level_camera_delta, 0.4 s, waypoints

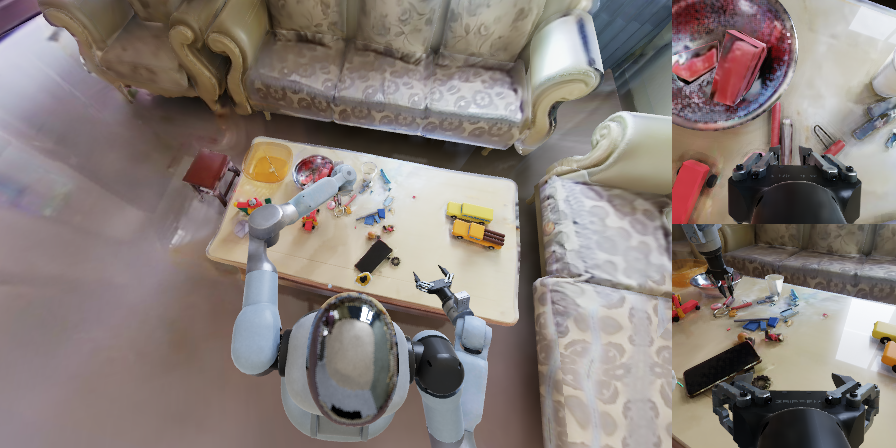R 349 1041 242, -21 56 80, 97 1 25, 103. L 14 1145 621, -3 97 25, 99 0 15, 26. Camera 1186, 0 92 38, 100 0 0

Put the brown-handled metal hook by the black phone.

L499523507500501500501
